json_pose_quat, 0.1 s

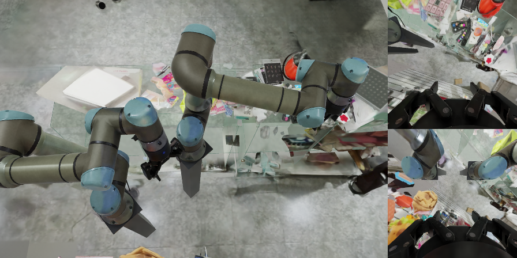R 131 15 430, 29 -1 -96, -2 100 -1, 88. L 366 587 352, 15 -3 -99, 30 95 2, 87. Camera 395 -108 1390, -30 27 -91, 66 75 0
{"right": {"position": [0.131, 0.015, 0.430], "rotation": [0.146, -0.010, 0.989, -0.004], "gripper": 0.088}, "left": {"position": [0.366, 0.587, 0.352], "rotation": [0.074, 0.153, 0.985, -0.002], "gripper": 0.087}}

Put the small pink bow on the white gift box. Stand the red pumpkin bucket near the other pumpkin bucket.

{"right": {"position": [0.062, 0.047, 0.419], "rotation": [0.100, -0.018, 0.995, -0.007]}, "left": {"position": [0.348, 0.655, 0.324], "rotation": [0.031, 0.192, 0.981, -0.001]}}
